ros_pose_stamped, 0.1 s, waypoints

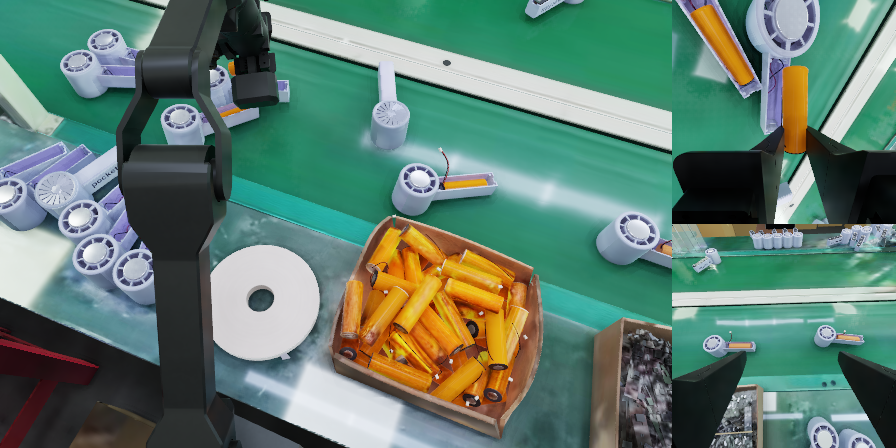R 353 -311 279, 75 0 -66, -1 -100 -2, 86. L 539 510 86, 41 9 -91, 80 45 40, 16. Camera 58 190 614, 43 18 -88, 38 -92 0
right_pose: {position: {x: 0.3527, y: -0.3108, z: 0.2794}, orientation: {x: -0.911, y: 0.010, z: -0.411, w: 0.005}}
right_gripper: {position: 0.0860}
left_pose: {position: {x: 0.5387, y: 0.5101, z: 0.0858}, orientation: {x: 0.505, y: 0.836, z: 0.147, w: 0.157}}
left_gripper: {position: 0.0157}

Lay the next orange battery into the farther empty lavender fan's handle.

right_pose: {position: {x: 0.3527, y: -0.3108, z: 0.2795}, orientation: {x: -0.911, y: 0.010, z: -0.412, w: 0.005}}
left_pose: {position: {x: 0.5405, y: 0.5108, z: 0.0758}, orientation: {x: 0.505, y: 0.836, z: 0.148, w: 0.157}}
left_gripper: {position: 0.0126}
